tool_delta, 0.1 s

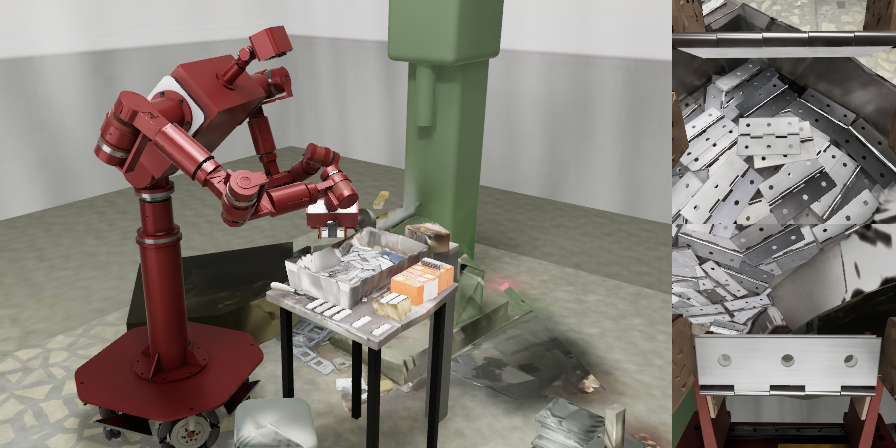R -9 688 1804, 1 79 61, -100 1 0, 63. L -10 704 1846, 0 57 -82, -100 0 1, 74. Camera 858, 0 34 94, 100 0 0

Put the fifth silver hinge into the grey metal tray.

R502502503499500500487 L503500507500501500501
